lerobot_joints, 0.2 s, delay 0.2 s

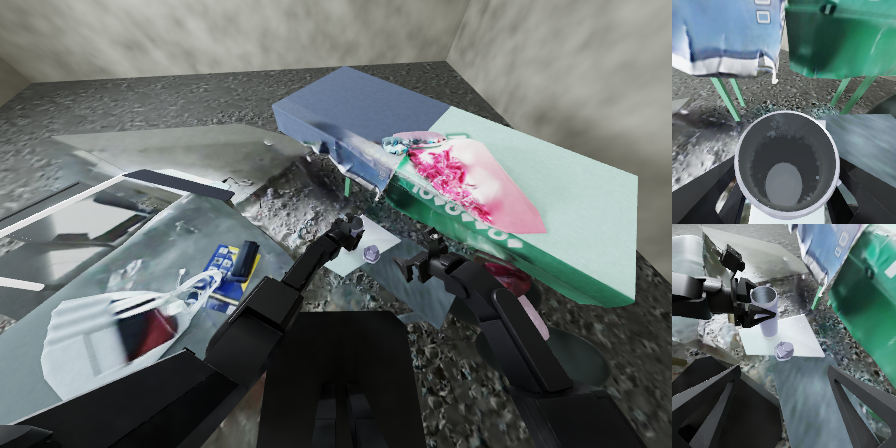R joints 18 22 3 -108 -19 23 37, 422 -194 274, 65 41 -64, 53 -85 0, 99. L joints 12 2 -27 56 -2 -17 0, 560 -58 173, 67 -63 -39, -68 -74 2, 65. Torso joints 100. Base. Camera 218 26 790, 50 -2 -87, -1 -100 1
{"right_j1.pos": 18.3, "right_j2.pos": 22.0, "right_j3.pos": 2.8, "right_j4.pos": -108.0, "right_j5.pos": -18.8, "right_j6.pos": 22.9, "right_j7.pos": 37.1, "right_grip.pos": 99, "left_j1.pos": 12.3, "left_j2.pos": 2.1, "left_j3.pos": -26.6, "left_j4.pos": 55.6, "left_j5.pos": -2.0, "left_j6.pos": -16.7, "left_j7.pos": -0.1, "left_grip.pos": 65, "t1.pos": 100.0, "forward.pos": 0.0, "left.pos": 0.0, "turn_left.pos": 0.0}

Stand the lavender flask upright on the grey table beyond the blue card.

{"right_j1.pos": 18.3, "right_j2.pos": 22.0, "right_j3.pos": 2.8, "right_j4.pos": -108.0, "right_j5.pos": -18.8, "right_j6.pos": 22.9, "right_j7.pos": 37.1, "right_grip.pos": 99, "left_j1.pos": 10.7, "left_j2.pos": 0.7, "left_j3.pos": -26.6, "left_j4.pos": 65.7, "left_j5.pos": 1.2, "left_j6.pos": -16.6, "left_j7.pos": -7.1, "left_grip.pos": 25, "t1.pos": 100.0, "forward.pos": 0.0, "left.pos": 0.0, "turn_left.pos": 0.0}
